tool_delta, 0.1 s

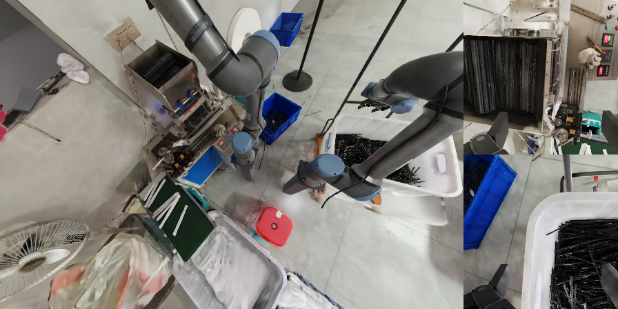R 795 882 643, -13 95 29, 93 22 -28, 88. L -307 199 674, -21 96 17, 75 27 -60, 88. Camera 1575, -17 91 38, 98 18 0

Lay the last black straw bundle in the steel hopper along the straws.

R453619557485482485499 L500500500500500500499
